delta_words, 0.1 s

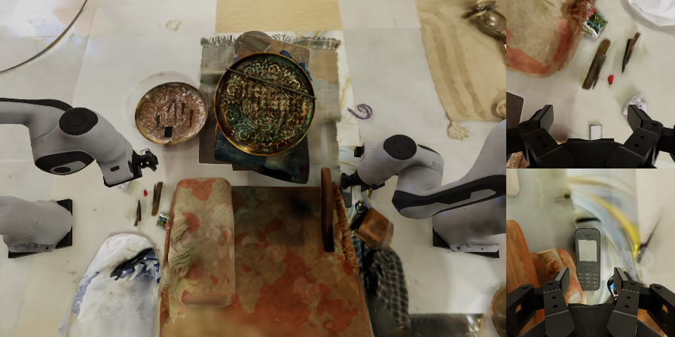R 338 937 274, -1 100 -1, 99 1 -14, 52. L -373 834 295, 0 100 0, -94 0 -34, 85. Camera 1017, -1 94 34, 100 1 0

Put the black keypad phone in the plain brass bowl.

R left 4 down 6 near 4 ccw 1 L right 0 open 1
